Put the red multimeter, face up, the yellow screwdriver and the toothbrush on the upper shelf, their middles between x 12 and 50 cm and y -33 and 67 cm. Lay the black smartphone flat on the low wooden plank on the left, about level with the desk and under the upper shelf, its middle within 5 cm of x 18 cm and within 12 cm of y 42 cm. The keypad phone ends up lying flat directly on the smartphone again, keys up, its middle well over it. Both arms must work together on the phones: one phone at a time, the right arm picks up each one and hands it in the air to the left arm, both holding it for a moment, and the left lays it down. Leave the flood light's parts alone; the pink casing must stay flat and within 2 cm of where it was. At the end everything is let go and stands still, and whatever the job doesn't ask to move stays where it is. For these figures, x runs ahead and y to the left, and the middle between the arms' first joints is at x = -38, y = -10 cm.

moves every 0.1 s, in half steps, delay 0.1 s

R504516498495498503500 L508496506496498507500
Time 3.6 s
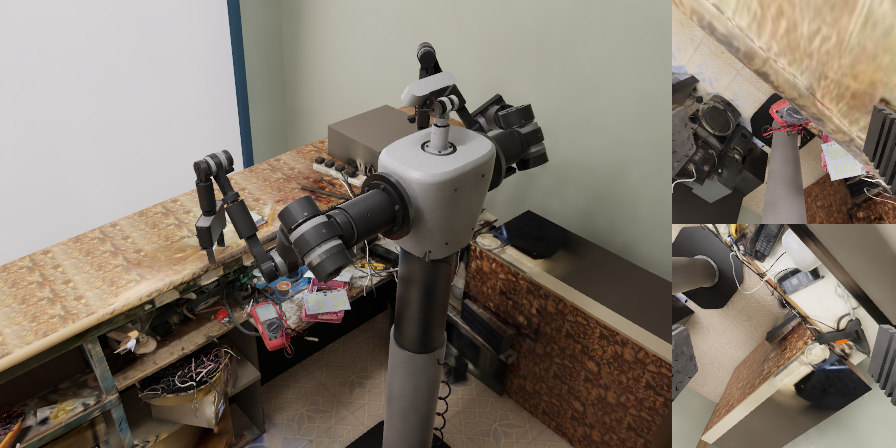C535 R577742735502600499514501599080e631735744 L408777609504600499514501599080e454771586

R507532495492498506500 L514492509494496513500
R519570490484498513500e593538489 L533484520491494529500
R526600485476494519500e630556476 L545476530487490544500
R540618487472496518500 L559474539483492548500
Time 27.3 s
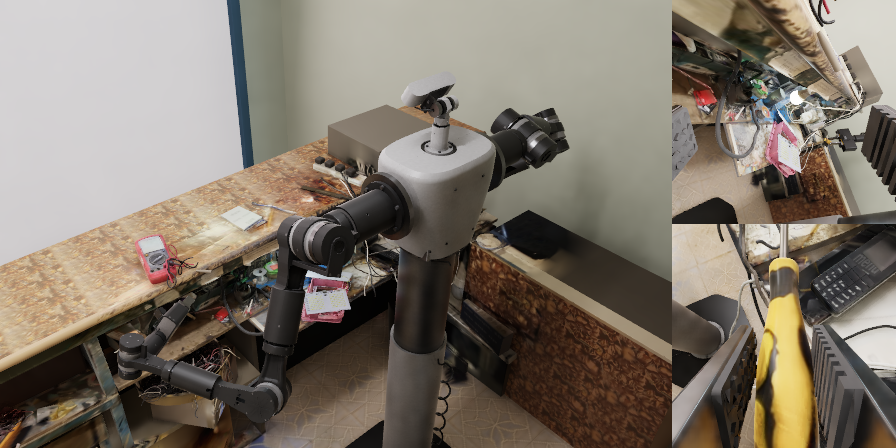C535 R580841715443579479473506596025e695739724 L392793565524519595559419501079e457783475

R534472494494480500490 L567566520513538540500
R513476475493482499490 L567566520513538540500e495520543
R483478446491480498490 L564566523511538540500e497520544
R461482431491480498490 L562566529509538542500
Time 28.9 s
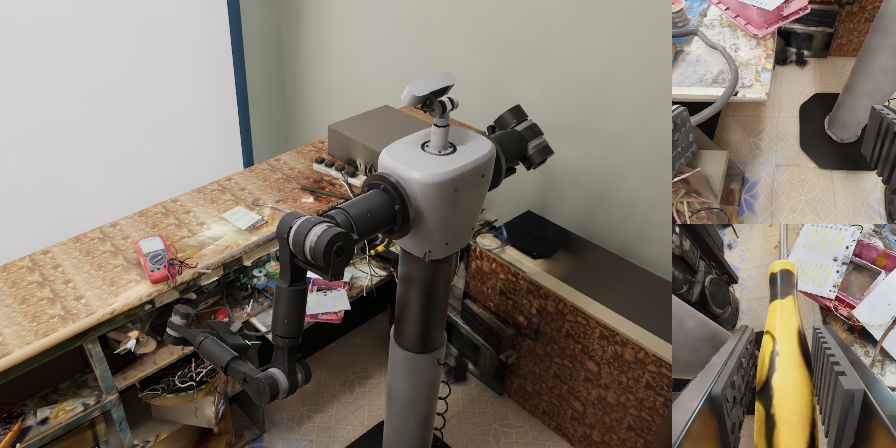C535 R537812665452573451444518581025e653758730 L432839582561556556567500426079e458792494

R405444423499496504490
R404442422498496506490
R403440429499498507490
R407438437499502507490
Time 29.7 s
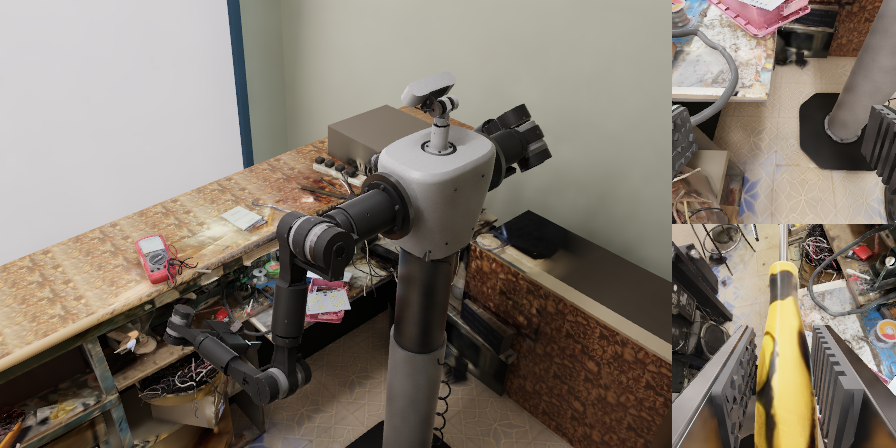C535 R500787643442569455449513585025e610761723 L432839582561556556567500426079e458792494

R422408528506530518490e442464501
R426410542509532518490
R435428552508536512490
R443444559505540507490
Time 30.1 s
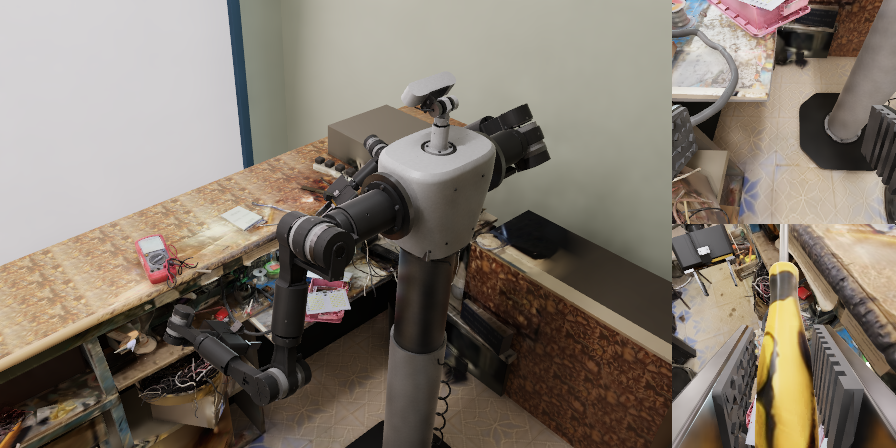C535 R484771652427564475471504596024e599755722 L432839582561556556567500426079e458792494

R457470573503546503490
R465488583501550498490
R476508587501550493490
R481520591501550490490e469488484 Le506504508
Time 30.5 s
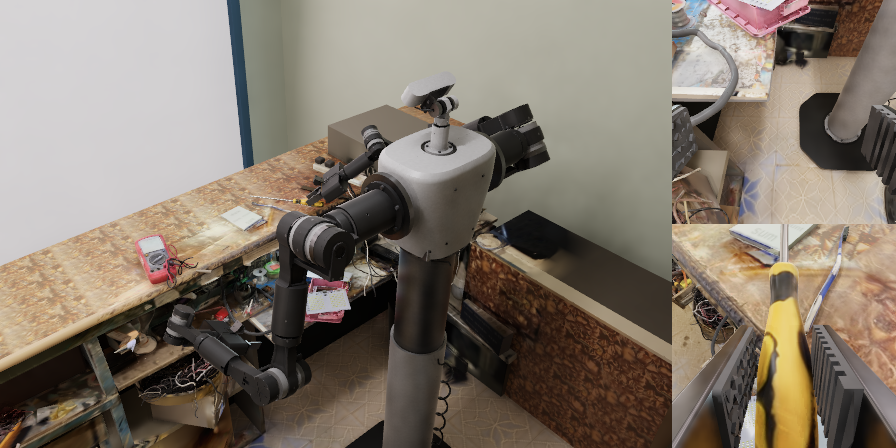C535 R475766669423564505507501600024e591754718 L432839582561556556567500426079e458792494

R484526578498544490490e471486488 Le506504508
R484524565499536492490
R484526544499524492490
R485528527498516490490
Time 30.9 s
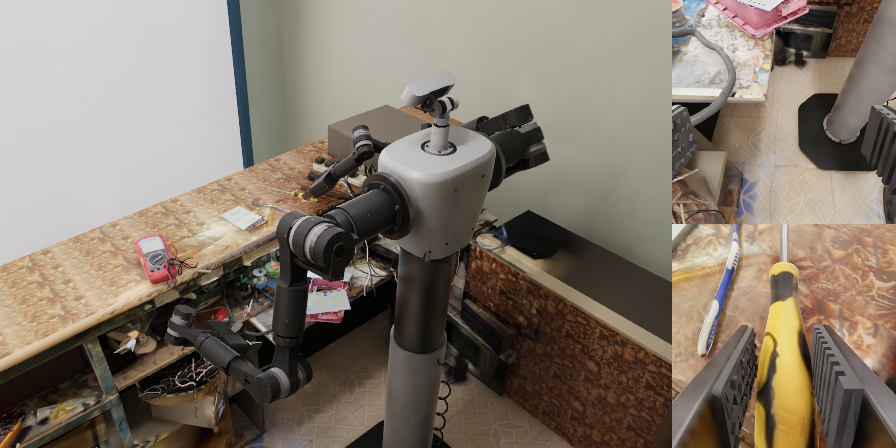C535 R472772685433569526537500593024e585752714 L433840582562556555567500426079e459793495

R487528515496510492490
R488524508495506493490
R492518506497504495490
R493512505
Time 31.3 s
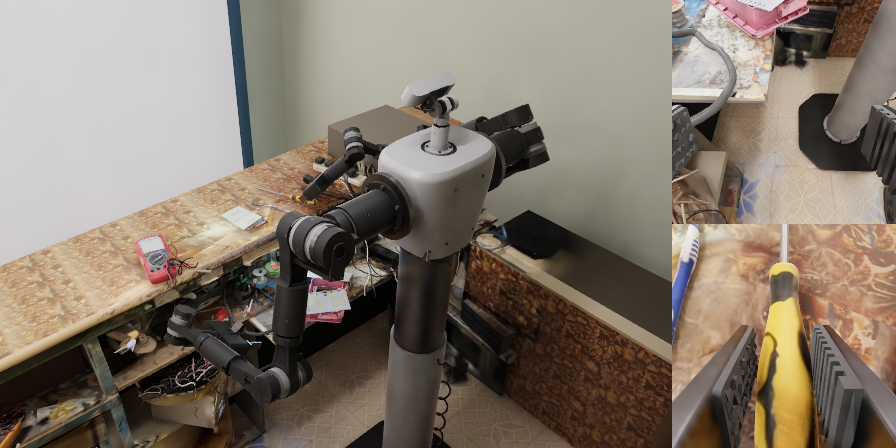C535 R470777689439573530544500590024e582752712 L433840582562556555567500426079e459793495

R496506502498500499518
R500502500498500499518
R500500500500500500512
hold
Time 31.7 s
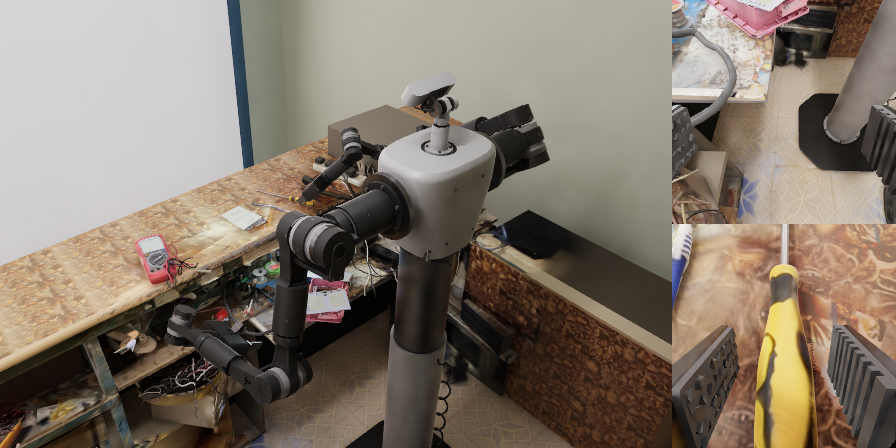C535 R469778689440574529544500590041e582752711 L433840582562556555567500426079e459793495

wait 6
R505488497503498503500
R511476491503496505500
R523468475508496506500
R535464464512496507500
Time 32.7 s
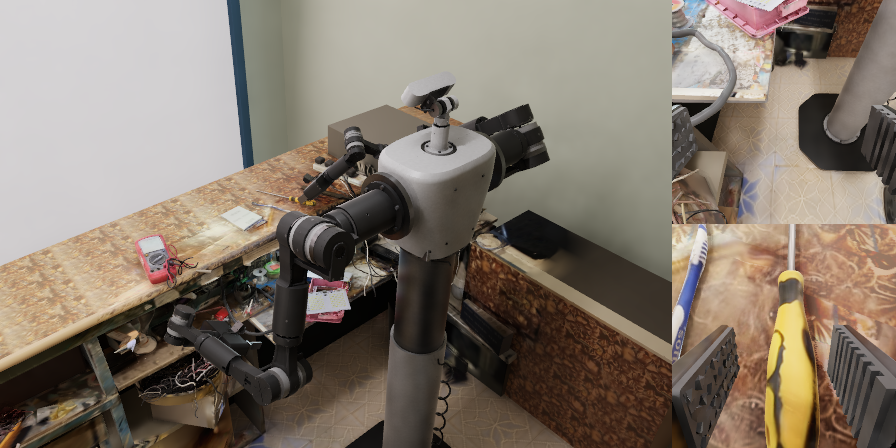C535 R471775687438572530542500591041e582752711 L433840582562556555567500426079e459793495

R553486437521504500515
R565512419527514489515
R566532412525512489511
R567546426521512491506
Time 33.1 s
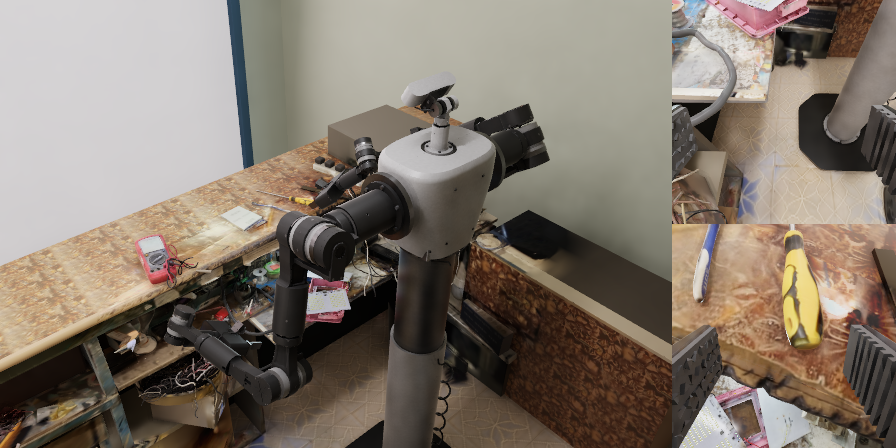C535 R483774676443568546548483586058e578752706 L433840582562556555567500426079e459793495

R574570455516512493500e494524466
R574584474513510497500e517532486
R576592493511508499500
R578598498508508499500
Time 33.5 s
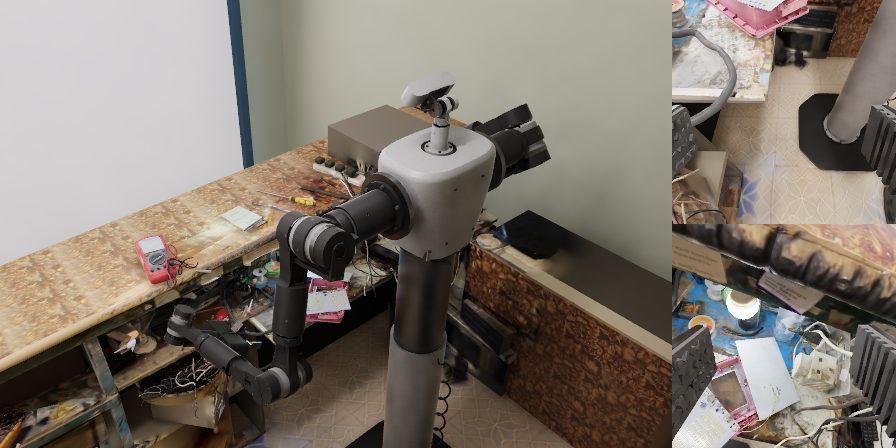C535 R498788669449563558556472578062e577758699 L433840582562556555567500426079e459793495

R581598503508510499500
R581598506508510499500
R581596516506508500500
R582594524504506501500
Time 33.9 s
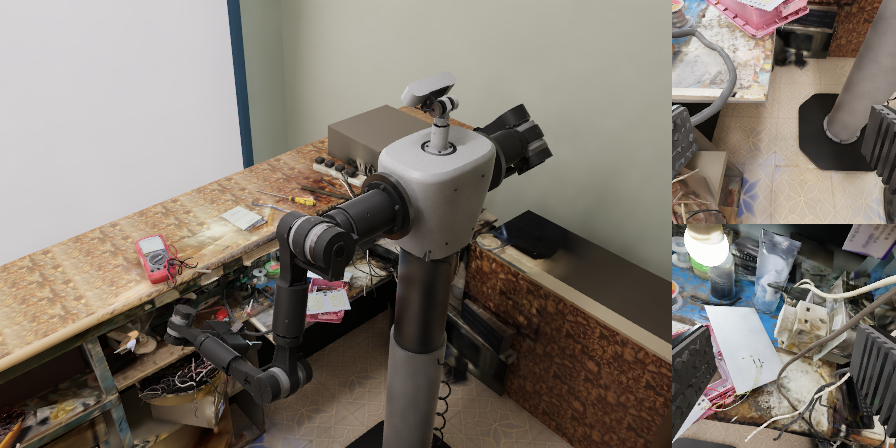C535 R514807670453559566562468572062e587768699 L433840582562556555567500426079e459793495

R581590537503506503500
R582588545500504503500
R581584555497502503500e578508547
R582582564497502503500e580500551
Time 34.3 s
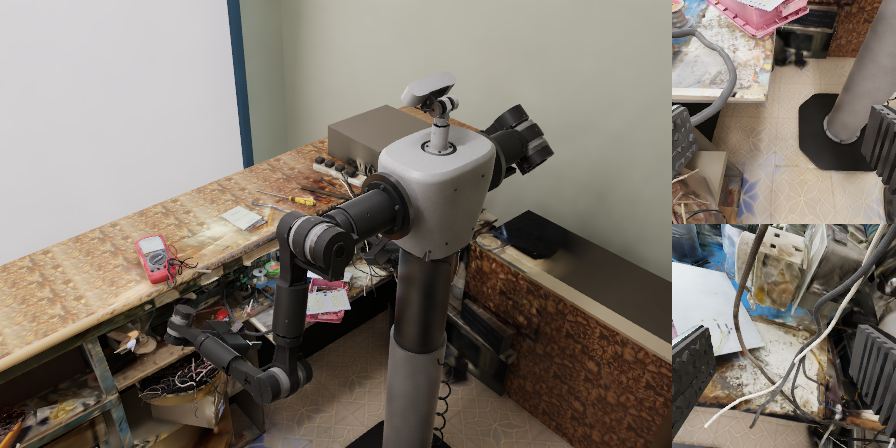C535 R530825678453557568565470570062e603774704 L433840582562556555567500426079e459793495

R577576570499502504500
R577574570496502505500
R569562574492502506500
R562550578491500505500
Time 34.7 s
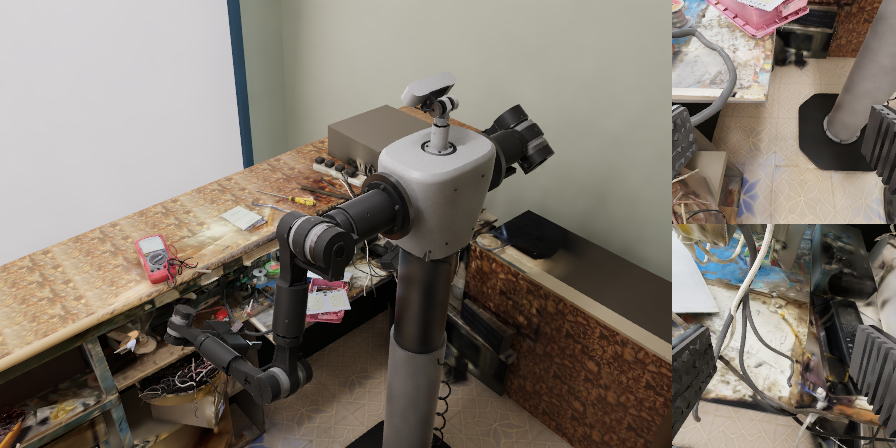C535 R544841690451557566567477571062e619773714 L433840582562556555567500426079e459793495

R554536585488498505500
R546526588484496507500
R540516596482496509500
R537510599482496509500
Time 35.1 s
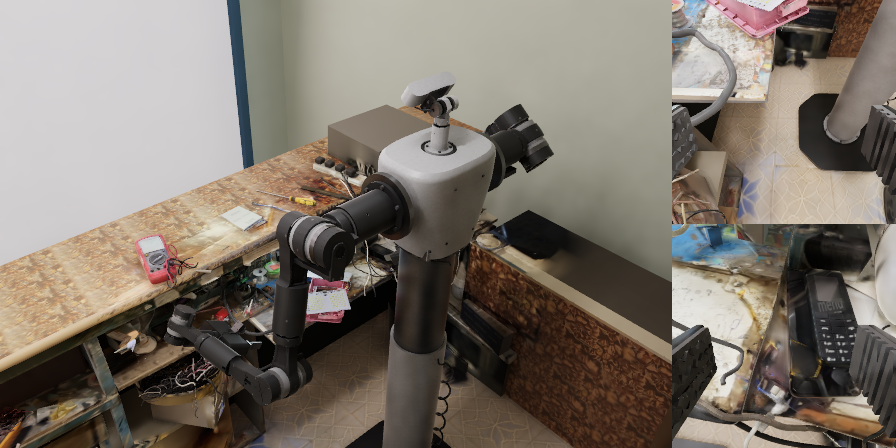C535 R553848706445561557566490575062e635763727 L433840582562556555567500426079e459793495

R523514585488498505500e545436546
R511520567492498504500e522458526
R498518537
R496516523
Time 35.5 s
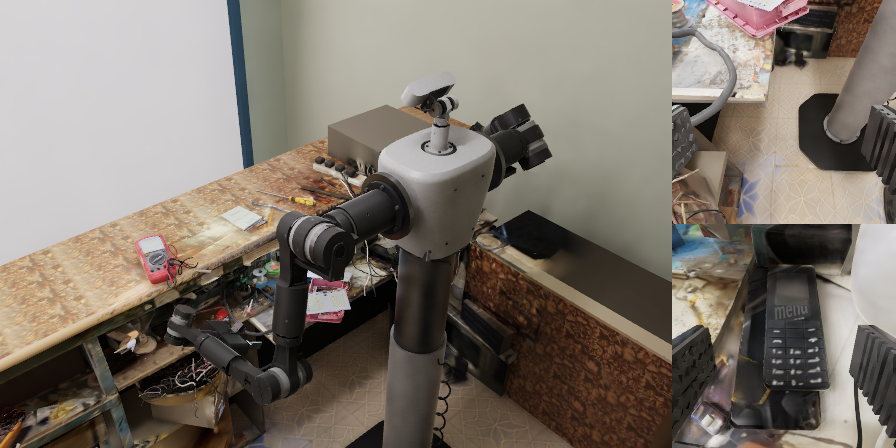C535 R557853721441564549564500577062e644752735 L433840582562556555567500426079e459793495

R495510506
R499504502
hold
hold
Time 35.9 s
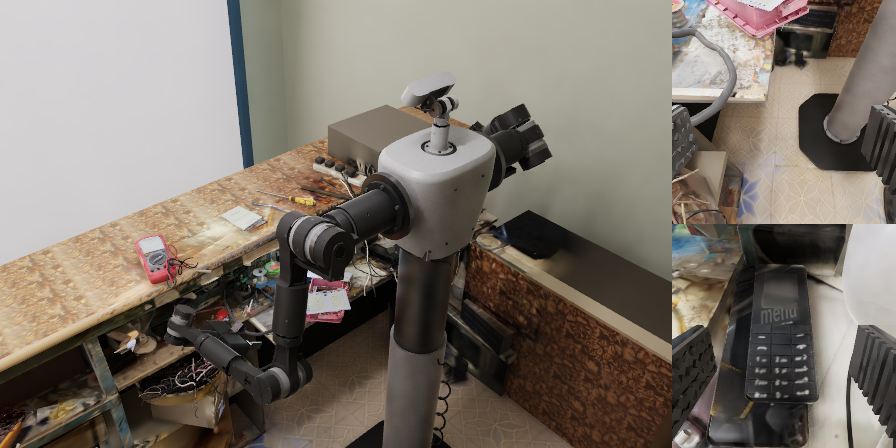C535 R556854722441564549564500577062e644752735 L433840582562556555567500426079e459793495

R496512502
R495522503
R493532505
R489540507
R488534508
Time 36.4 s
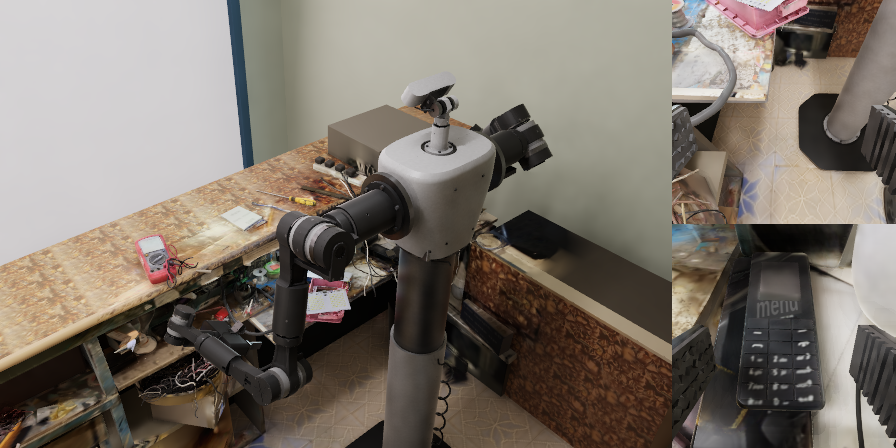C535 R555859723441564549563500577062e643755734 L433840582562556555567500426079e459793495

R488524508
R492514506
R495510503
R497504500500500500460
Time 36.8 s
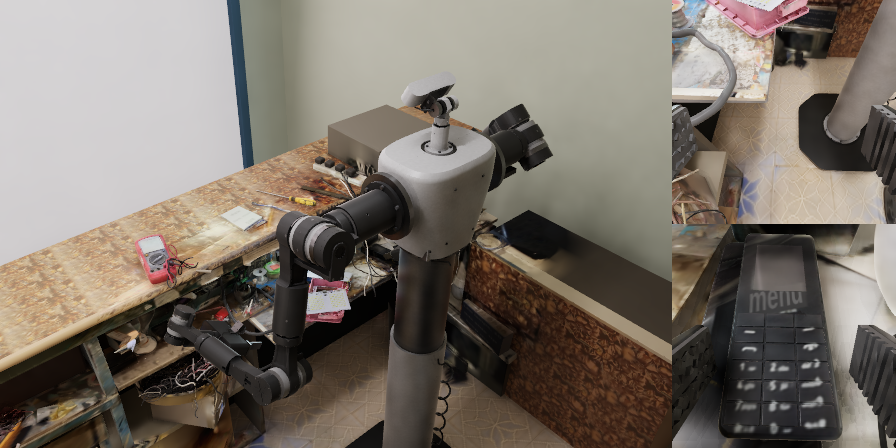C535 R553864724441564549563500577062e641757732 L433840582562556555567500426079e459793495

R500502500500500500460
R500500500500500500460
R500500500500500500460
R500500500500500500460
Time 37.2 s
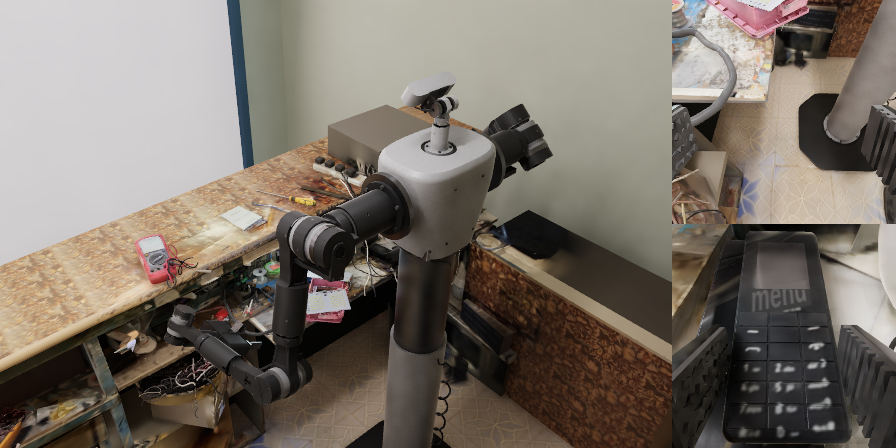C535 R552864724441564549563500577048e641757732 L433840582562556555567500426079e459793495

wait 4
R498494499
R500488497
R481480476
R461476459500498500490
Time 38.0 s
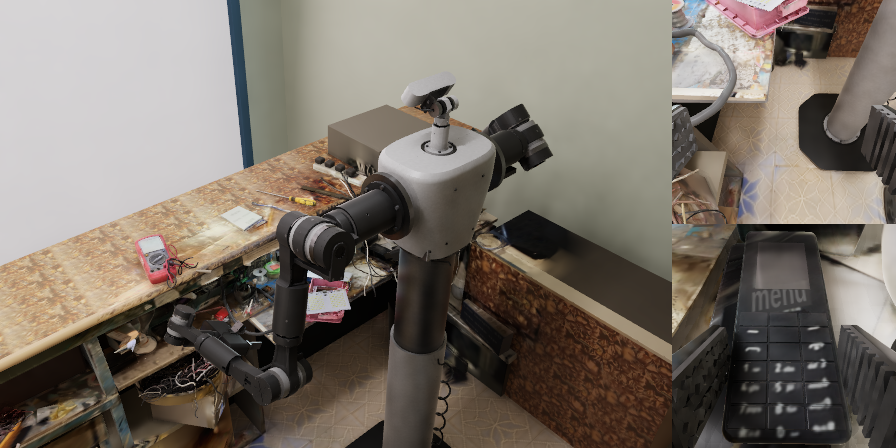C535 R552862723441564549564499577048e639758731 L433840582562556555567500426079e459793495

R444480448
R439484449500496500490
R439494451
R441502458499496502490e465528473
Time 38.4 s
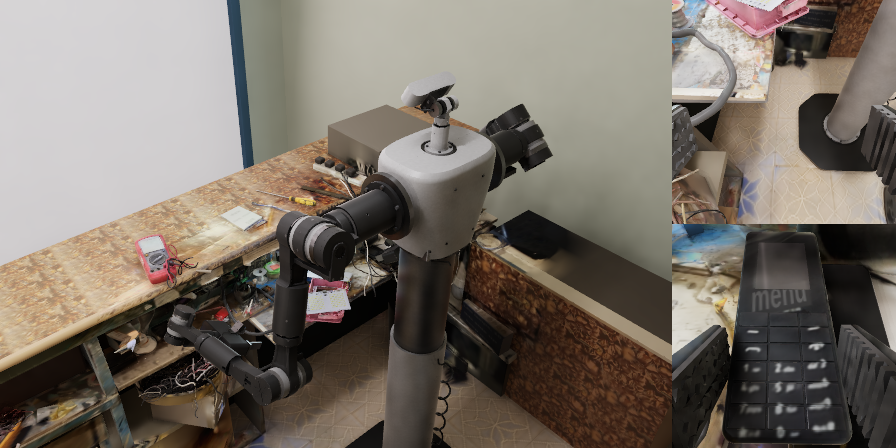C535 R542859714440564548562499578048e632760729 L433840582562556555567500426079e459793495

R455510470e477526475
R471514481
R484516491
R491518498
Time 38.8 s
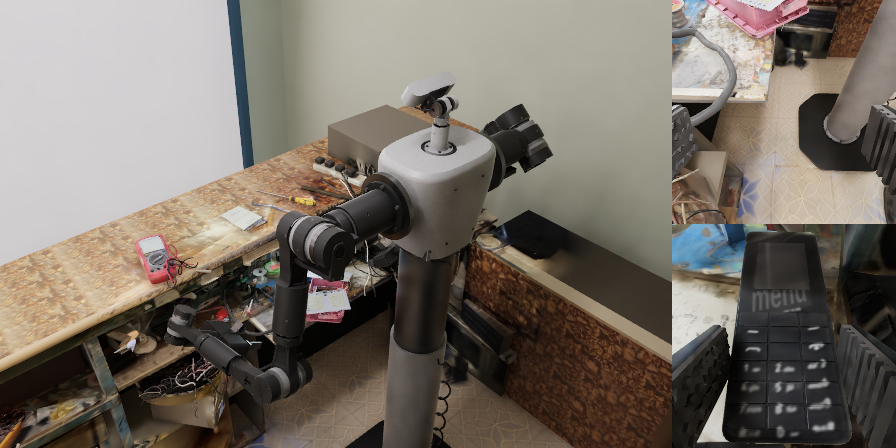C535 R534861709439564547561500579048e627764725 L433840582562556555567500426079e459793495

R496514502
R496508502
R499504502502500501515
R500502500502500501515
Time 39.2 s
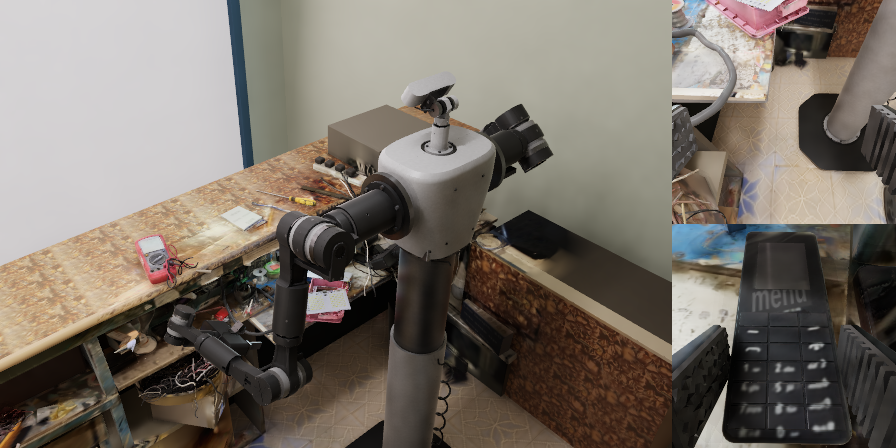C535 R533863709439564547561500579050e626765724 L433840582562556555567500426079e459793495

R501502498500500500511
hold
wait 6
R504492498
R507484495
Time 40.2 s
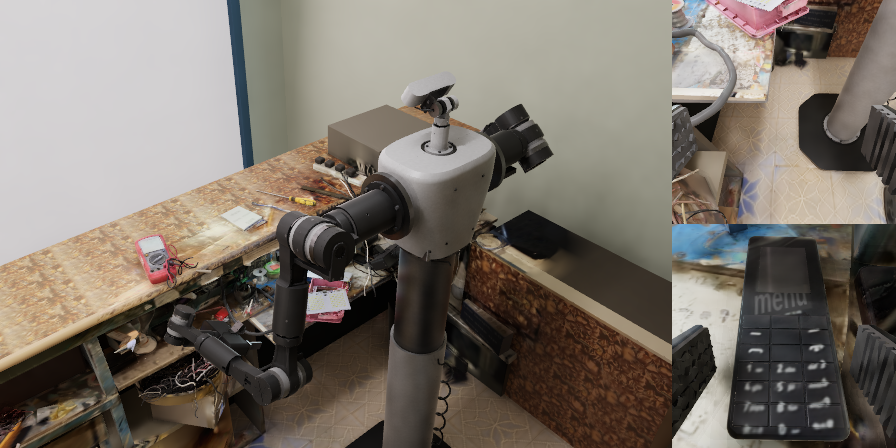C535 R532863709439564547561500579063e626765724 L433840582562556555567500426079e459793495

R519472493
R531462492
R555470507501502498507
R573478519501504498507
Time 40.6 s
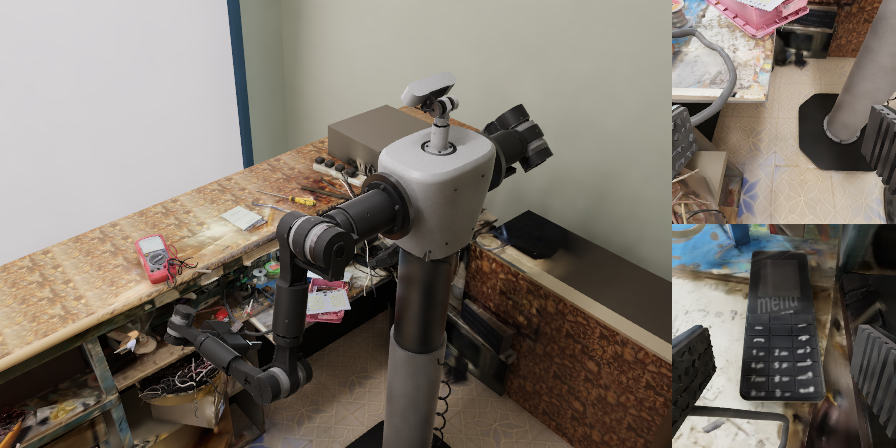C535 R537857707439564547562500579065e630763726 L433840582562556555567500426079e459793495

R587488527498504499509
R592494530500504500507
R571506531501504498506
R548518524
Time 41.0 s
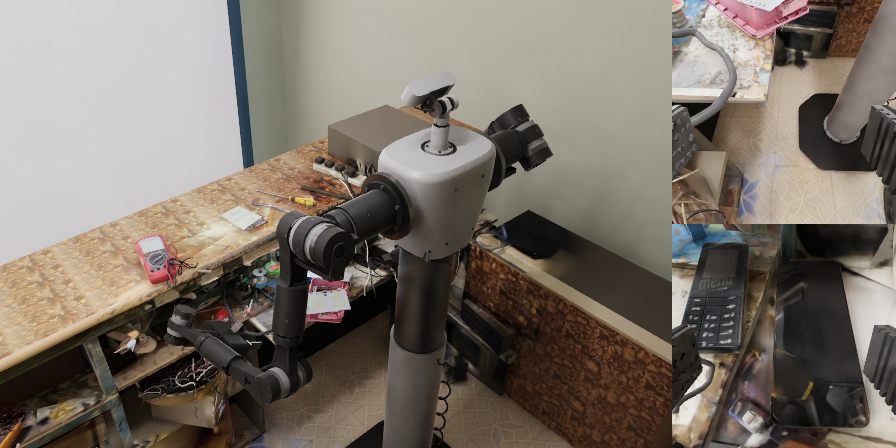C535 R554855713441564549564500577077e641759731 L433840582562556555567500426079e459793495

R517520517
R501520511
R496512505
R497504500
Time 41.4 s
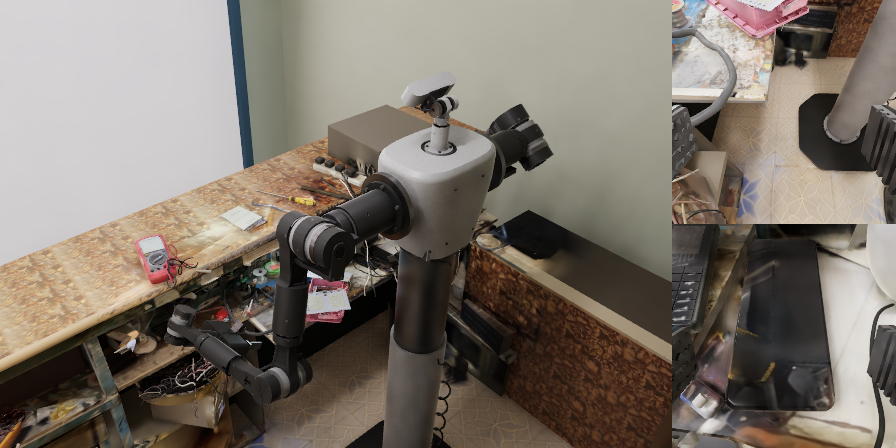C535 R557859716441564550564499577079e644758731 L433840582562556555567500426079e459793495

hold
hold
R495510503
R488520508
R485526511500502500500
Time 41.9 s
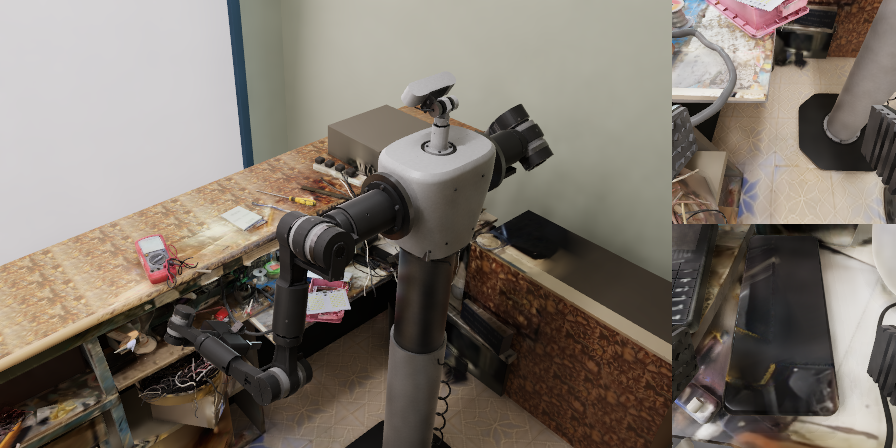C535 R556861716441564549564499577079e643759730 L433840582562556555567500426079e459793495

R484528510
R485526508
R488522508
R492514506
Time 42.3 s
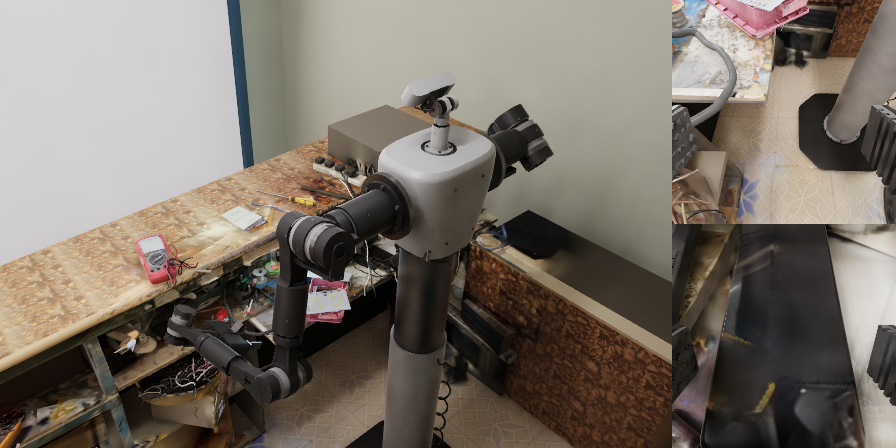C535 R553866719442564550565500576079e641762728 L433840582562556555567500426079e459793495

R496508505
R499504502500500500460
R500502500500500500460
R500500500500500500460
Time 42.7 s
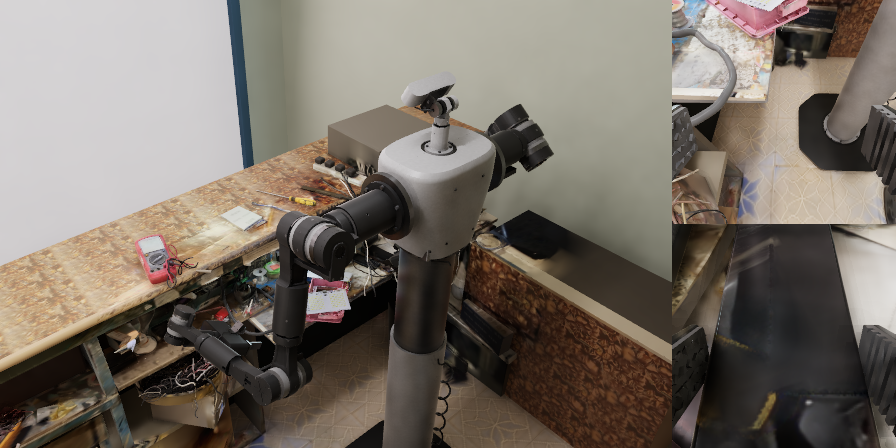C535 R553867719442564550565500576067e640762728 L433840582562556555567500426079e459793495

R500500500500500500460
R500500500500500500460
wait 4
R503494500
R507486501
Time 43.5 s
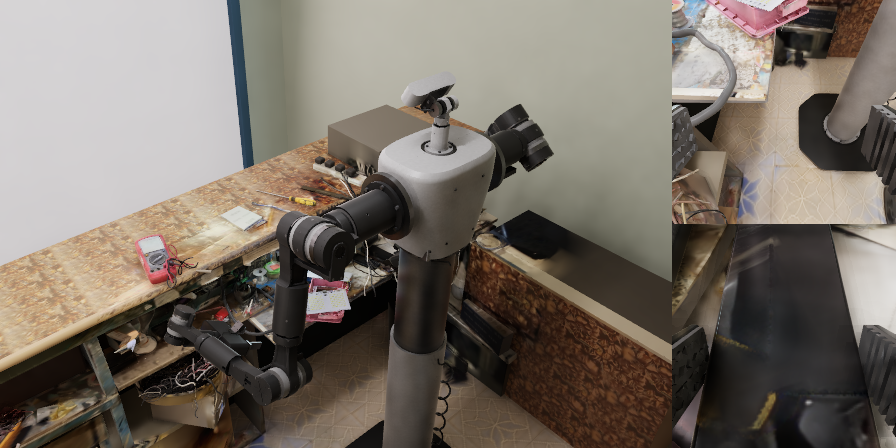C535 R553867719442564550565500576067e641762728 L433840582562556555567500426079e459793495

R525480489
R541476479502496501490
R548462462500474506490 L512500510
R553450453501456508490 L526500519500502500500
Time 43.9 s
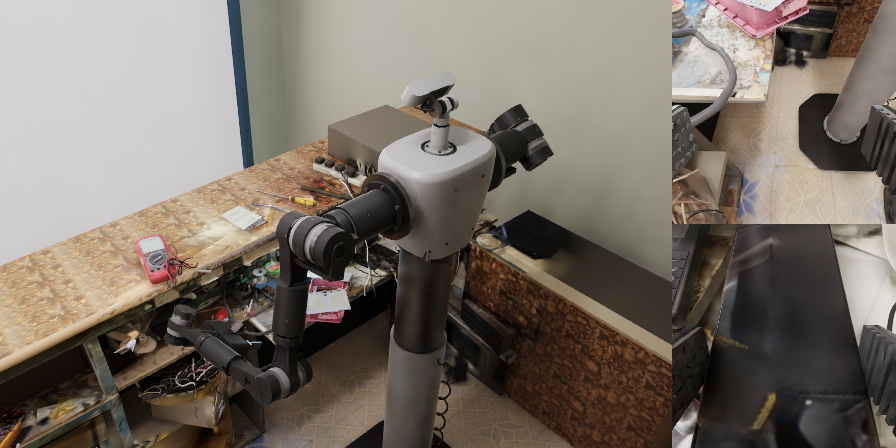C535 R558861713436562544558502582067e646759730 L433840583561556556567500426079e460793496

R538450436506458505490 L552496541500506500500
R521454416509464502490 L575494560500508500500
R499460389510468501490 L590492573500510500500
R490464382511472499490 L595492577500510500500e553526558
